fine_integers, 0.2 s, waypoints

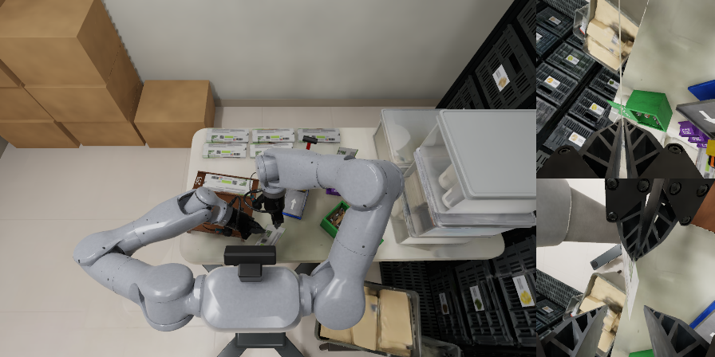R 258 -65 246, -35 -5 -93, 91 22 -35, 31. L 246 -26 214, -15 -79 -60, 86 20 -47, 1. Camera -91 -32 1212, 48 -1 -88, -1 -100 1
25796,-6539,24590,-17765,-22487,3796,3075,24557,-2571,21400,13649,21558,-11867,129

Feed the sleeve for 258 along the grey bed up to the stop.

25957,-6423,21869,-17132,-21442,5263,2960,24560,-2569,21405,13646,21568,-11880,0
